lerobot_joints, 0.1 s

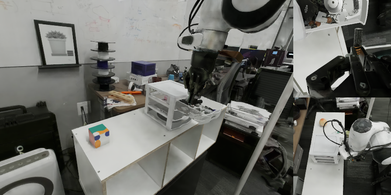R joints 14 2 -2 -130 2 135 -67, 519 123 207, 3 3 -100, -98 21 -2, 13. Camera 275 537 396, 70 -60 -39, -62 -78 8
{"j1.pos": 14.3, "j2.pos": 2.4, "j3.pos": -1.5, "j4.pos": -129.9, "j5.pos": 2.2, "j6.pos": 135.0, "j7.pos": -67.2, "grip.pos": 15}

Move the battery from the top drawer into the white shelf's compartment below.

{"j1.pos": 17.0, "j2.pos": 2.4, "j3.pos": 0.5, "j4.pos": -130.4, "j5.pos": -0.3, "j6.pos": 135.6, "j7.pos": -50.8, "grip.pos": 1}
